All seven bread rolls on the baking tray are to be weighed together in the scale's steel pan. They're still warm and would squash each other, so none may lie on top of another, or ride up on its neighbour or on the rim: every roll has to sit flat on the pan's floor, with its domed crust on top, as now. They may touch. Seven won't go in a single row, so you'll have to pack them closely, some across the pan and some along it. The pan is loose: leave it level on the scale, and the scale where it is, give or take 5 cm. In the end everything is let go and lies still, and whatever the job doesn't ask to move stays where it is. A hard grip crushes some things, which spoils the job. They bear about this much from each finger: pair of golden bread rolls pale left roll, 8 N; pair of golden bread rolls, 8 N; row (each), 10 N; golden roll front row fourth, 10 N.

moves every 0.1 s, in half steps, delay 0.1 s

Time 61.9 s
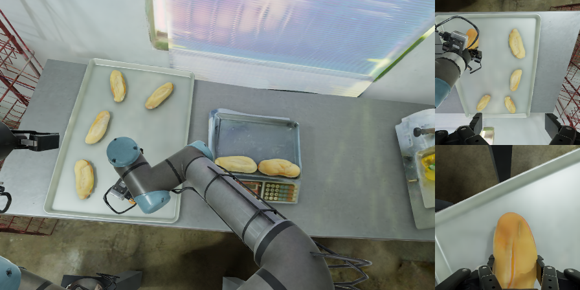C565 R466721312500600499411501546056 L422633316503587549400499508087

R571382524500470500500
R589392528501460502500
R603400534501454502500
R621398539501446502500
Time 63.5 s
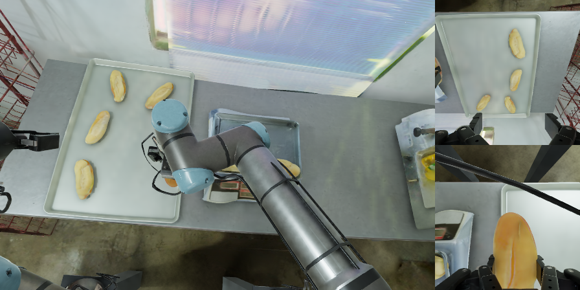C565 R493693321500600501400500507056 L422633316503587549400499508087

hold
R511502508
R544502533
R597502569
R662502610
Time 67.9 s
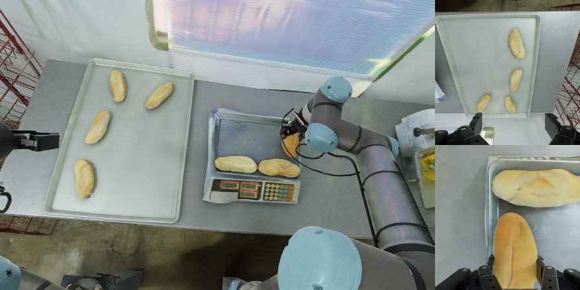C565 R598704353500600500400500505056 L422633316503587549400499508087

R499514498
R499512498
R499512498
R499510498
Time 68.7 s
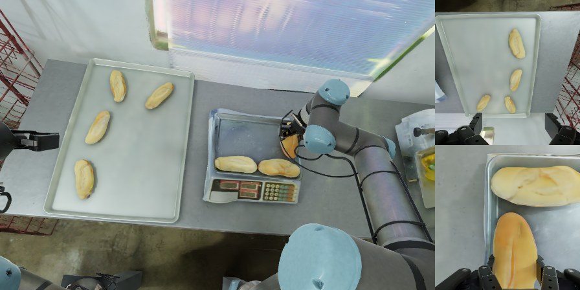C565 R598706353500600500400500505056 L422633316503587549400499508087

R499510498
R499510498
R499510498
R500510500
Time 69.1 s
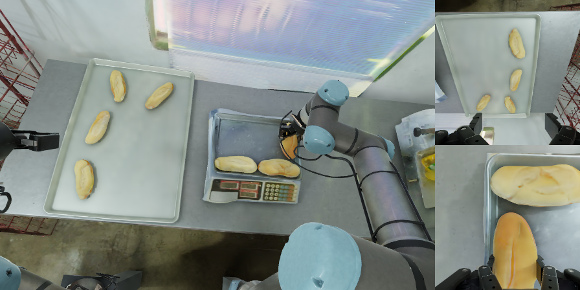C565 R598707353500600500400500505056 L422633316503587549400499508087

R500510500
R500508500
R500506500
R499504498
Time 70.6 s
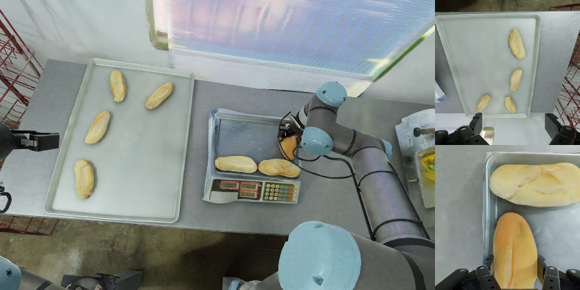C565 R597708353500600500400500505061 L422633316503587549400499508087

R500430500
R502392486
R503362471
R506346445
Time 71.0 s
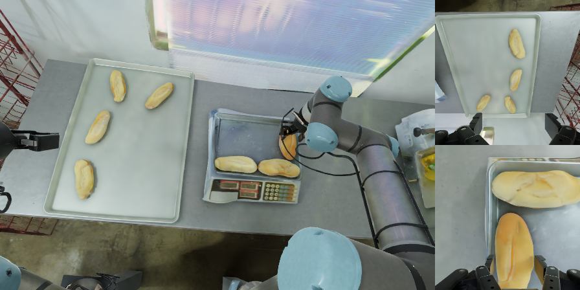C565 R597699353500600500400500505061 L422633316503587549400499508087

R510340423
R508376433
R509384417
R508388406
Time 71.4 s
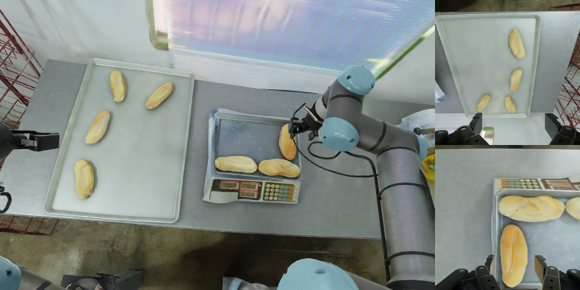C565 R598682345500600500400500505061 L422633316503587549400499508087

R507414422
R505440444
R502468465
R502484481
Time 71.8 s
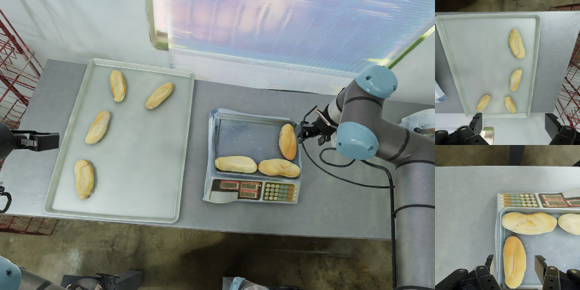C565 R599672336500600500400500505061 L422633316503587549400499508087

R502494490
R500498496
hold
hold
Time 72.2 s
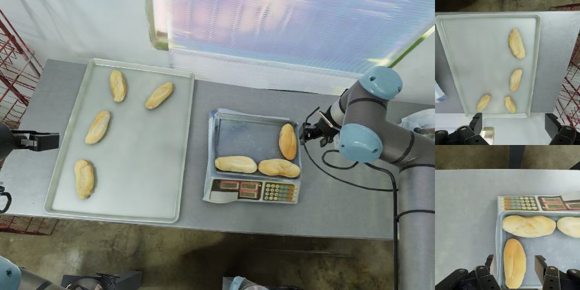C565 R599671335500600500400500505061 L422633316503587549400499508087

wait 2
R510490493503502501500
R532462470511504503500
R559422436521510505500
R583382394535514507500
R594354359547518505500
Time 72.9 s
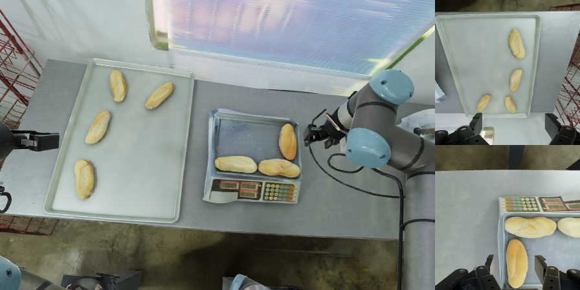C565 R604665330498600506400498507061 L422633316503587549400499508087

R591340336557520497500
R576344328561520491500
R553362337559518483500
R532390362551516481500
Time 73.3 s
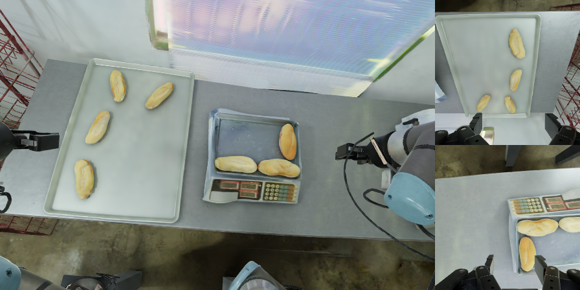C565 R615646311500596529401495515061 L422633316503587549400499508087

R517422397538512483500
R506452434525508487500
R501472463513504491500
R500486482508502494500
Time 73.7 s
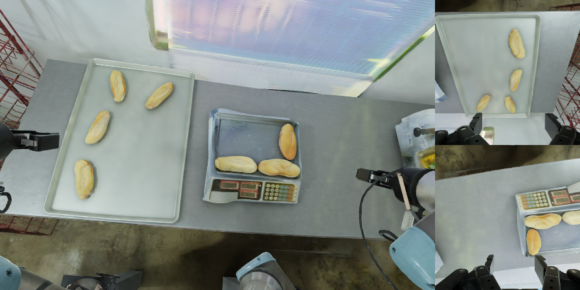C565 R617637299508590543402500519061 L422633316503587549400499508087

R500494491
R500498496
hold
hold
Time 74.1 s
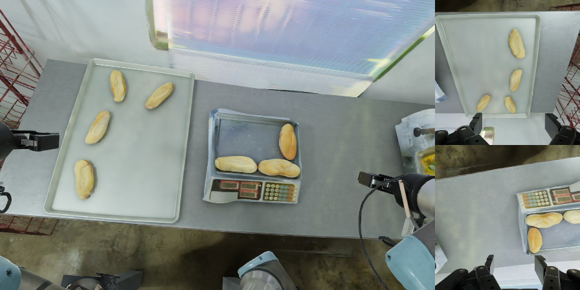C565 R617636298510589545402501520061 L422633316503587549400499508087

L501522511496498500500
L502582535486490498500
L499672564470480498500
L488772578453468497500
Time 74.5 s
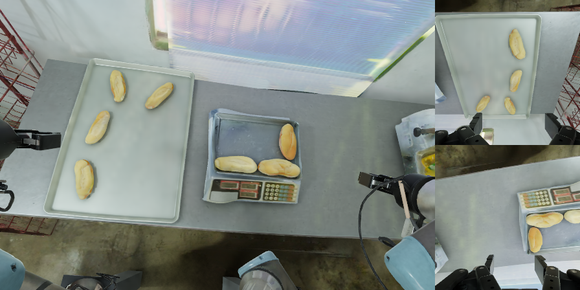C565 R617636298510589545402501520061 L422638318502589546400500506087

L486740564458472497500
L468802548450464494500
L473728525461474495500
L457778500454466494500
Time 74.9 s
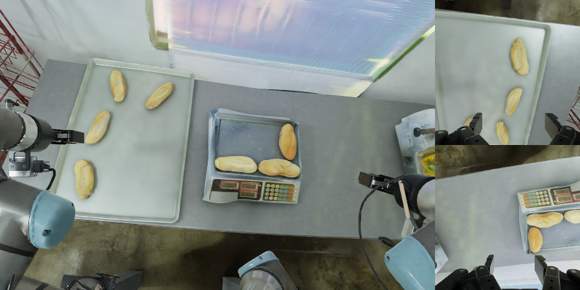C565 R617636298510589545402501520061 L420670326499596528400501493087

L464710492466474495500
L453744466459468494500
L450742447459468494500
L459692451468474494500
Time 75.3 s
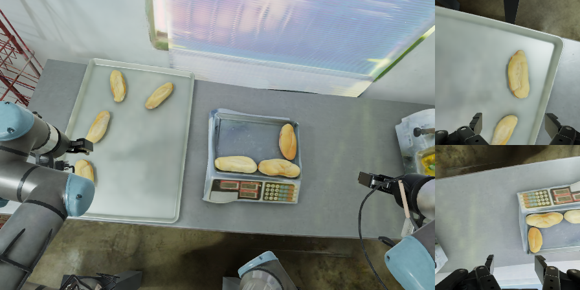C565 R617636298510589545402501520061 L415699325499599512402501481087

L465656450473478496500
L479598464483486498500
L488558477490492498500
L493532486495496498500
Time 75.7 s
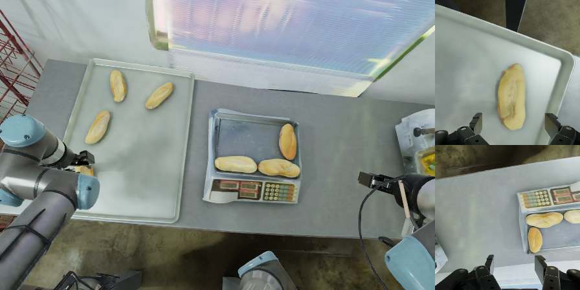C565 R617636298510589545402501520061 L411716320500600501404500472087

L496516493
L498508496
L499504498
hold
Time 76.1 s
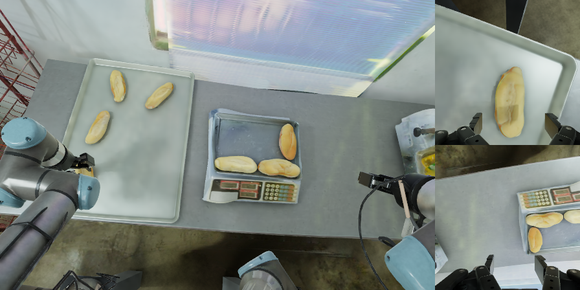C565 R617636298510589545402501520061 L411718319500600500404500471087

hold
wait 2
L502508499500500500492
L504518498500500500492
L505530497500500500492
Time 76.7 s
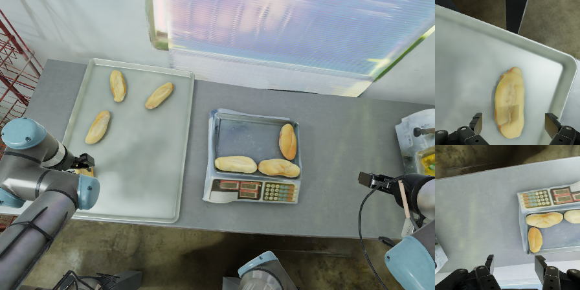C565 R617636298510589545402501520061 L411719319500600500404500472087

L507536496
L506532499
L505532497
L504532498
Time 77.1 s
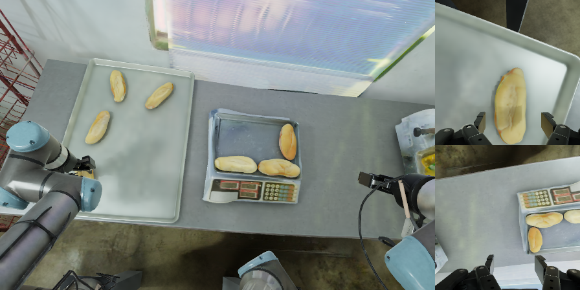C565 R617636298510589545402501520061 L411723318500600500404500472080

L502532499
L502530499
L503528501
L503526501
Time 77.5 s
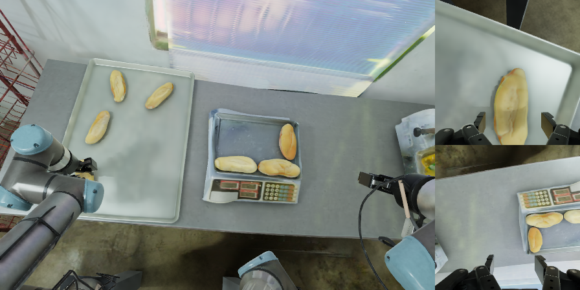C565 R617636298510589545402501520061 L412726318500600500404500472080

L503524501
L501522502
L500520500
L500518500
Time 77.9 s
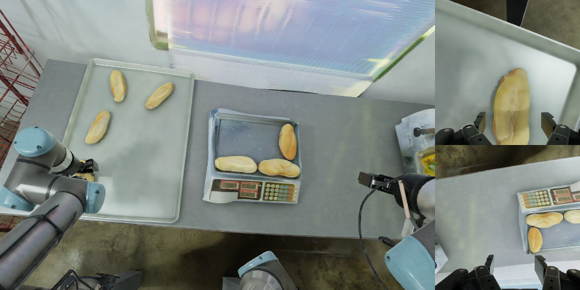C565 R617636298510589545402501520061 L412729318500600500404500472080

L500516500
L500514500
L500514500
L500512500
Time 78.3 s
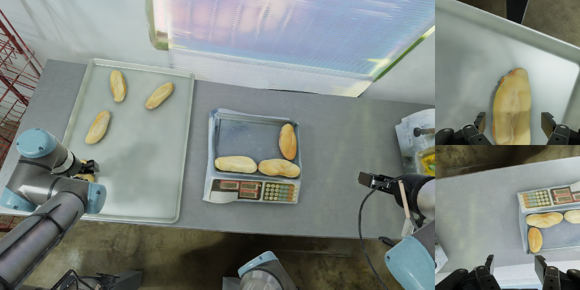C565 R617636298510589545402501520061 L412731318500600500404500472080

L500512500
L500510500
L500510500
L500508500
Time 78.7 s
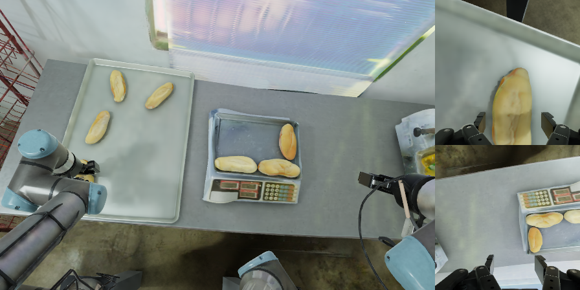C565 R617636298510589545402501520061 L412732318500600500404500472080

L500508500
L500508500
L500508500
L500508500
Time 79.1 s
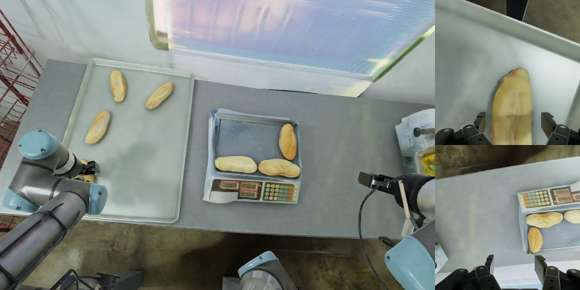C565 R617636298510589545402501520061 L412733318500600500404500472080

L500508500
L500508500
L500508500
L500506500
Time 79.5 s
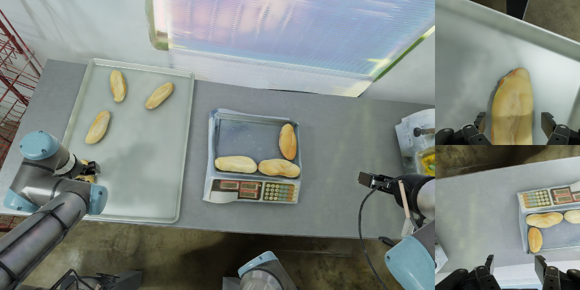C565 R617636298510589545402501520061 L412734318500600500404500472080

hold
hold
hold
hold
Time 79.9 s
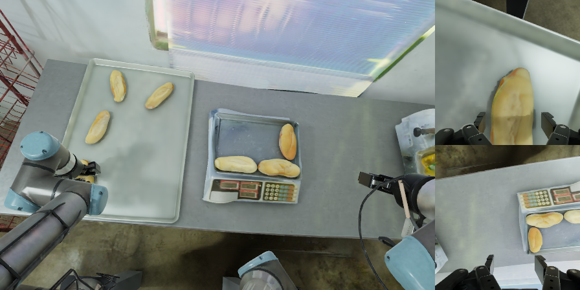C565 R617636298510589545402501520061 L412735318500600500404500472080

hold
L500500500500500500478
L500498500500500500478
L500498500500500500478
hold
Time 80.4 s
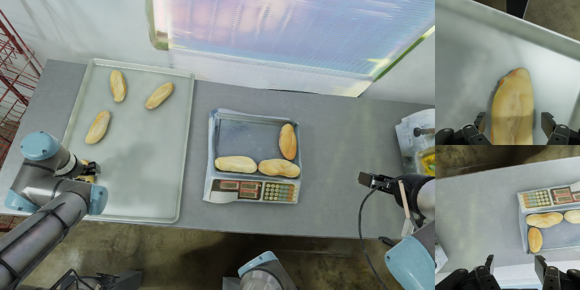C565 R617636298510589545402501520061 L412735318500600500404500472067

L500500500500500500491
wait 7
L501490502
L500480500
L500452500
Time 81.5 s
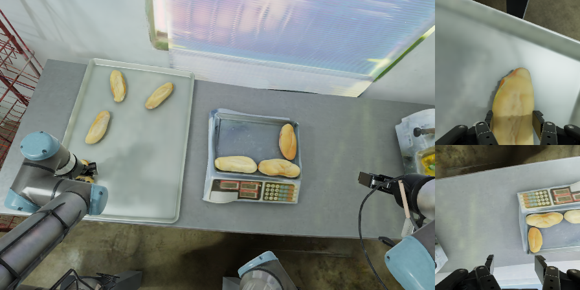C565 R617636298510589545402501520061 L412734318500600500404500472058

L501426502
L515392503
L530364507
L530386507
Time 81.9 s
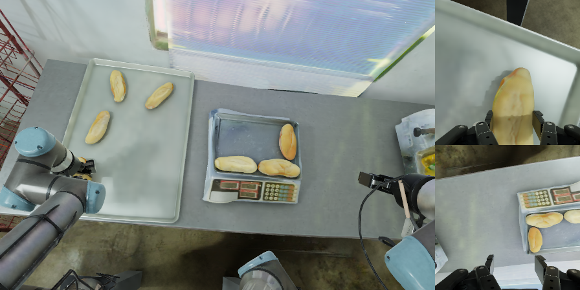C565 R617636298510589545402501520061 L413725319500600500404500472058

L524416503
L516450501
L509476500
L504488500
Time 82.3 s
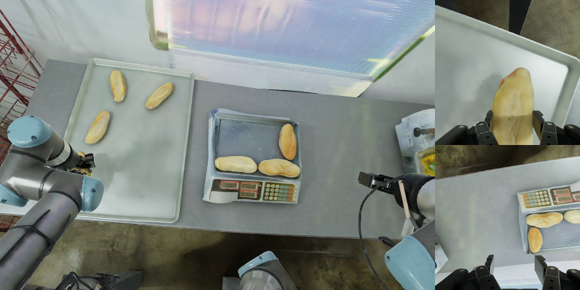C565 R617636298510589545402501520061 L415715319500600500404500472058

L503494501
hold
hold
hold
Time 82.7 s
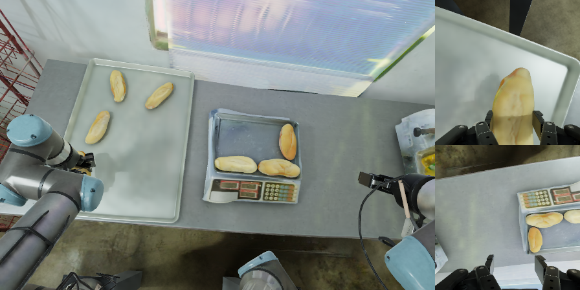C565 R617636298510589545402501520061 L416714319500600500404500472058

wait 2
L503500505
L515492521500502500500
L537482546500504500500
L564468577498506501500
L597454605498508501500
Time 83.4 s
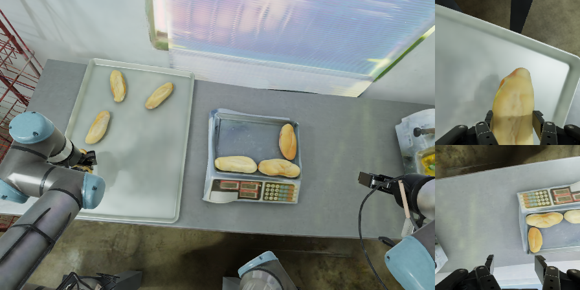C565 R617636298510589545402501520061 L418713322500600500404500472058

L631442633498510501500
L666432653500512500500
L702424666500514500500
L665442629500512500500
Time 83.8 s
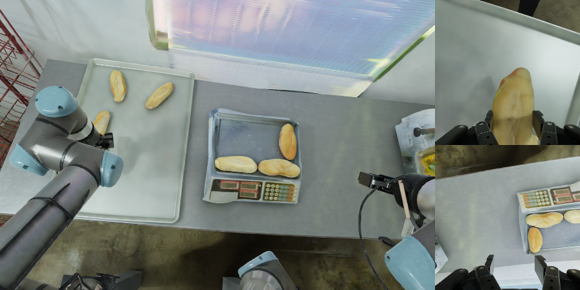C565 R617636298510589545402501520061 L435706339500600500403500477058

L692440628500512500500
L722438624500514500500
L683452597500510500500
L719448598500512500500
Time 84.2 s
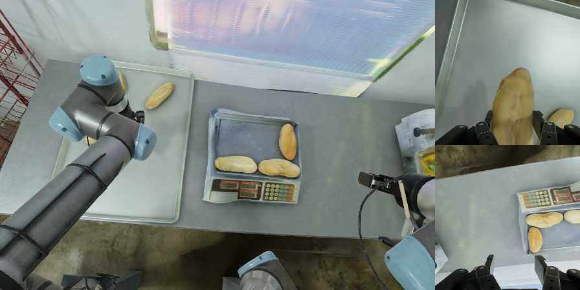C565 R617636298510589545402501520061 L458698355500600500402500482058

L754446592500514500500
L708458568500512500500
L743456561500514500500
L772458547498514501500
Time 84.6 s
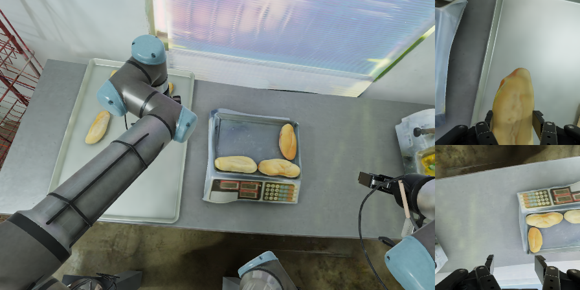C565 R617636298510589545402501520061 L485692365500600500401500487058

L720468533498512501500
L749468520498514501500
L766472500500514500500
L714478496500512500500
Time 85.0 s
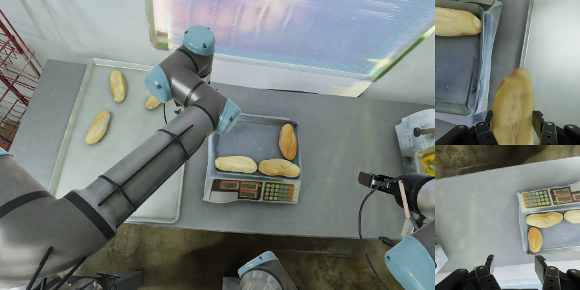C565 R617636298510589545402501520061 L515687369500600500400500493058

L732480479500512500500
L739484462500512500500
L751486445500512500500
L696492453500510500500
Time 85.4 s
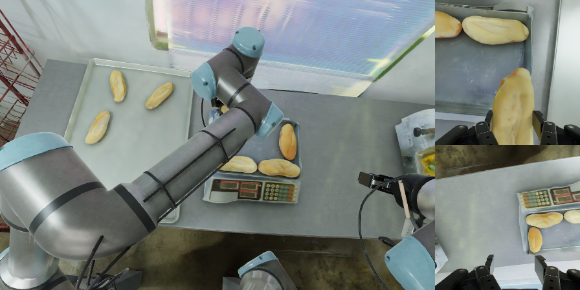C565 R617636298510589545402501520061 L543685367500600500400500498058

L687494444501510502500
L671498439501510502500
L658500436501510502500
L637502438498508501500
